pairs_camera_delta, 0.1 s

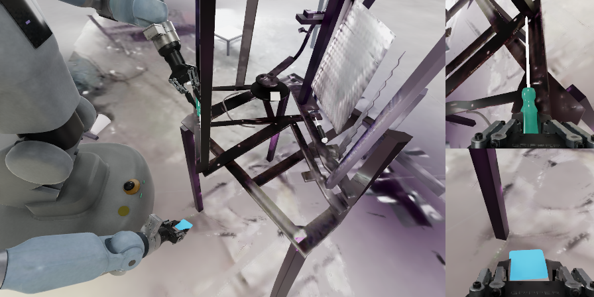R -153 302 890, 38 9 92, 81 46 -38, 45. L -75 -134 716, 44 87 24, -88 36 29, 18. Camera 1026, 0 -67 -74

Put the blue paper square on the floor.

R: position x=-4 y=+5 z=+8 rotation rx=-0.6 ry=-0.2 rz=+0.8 grip=-11 | L: position x=+0 y=+0 z=+0 rotation rx=+0.0 ry=+0.0 rz=+0.1 grip=-18
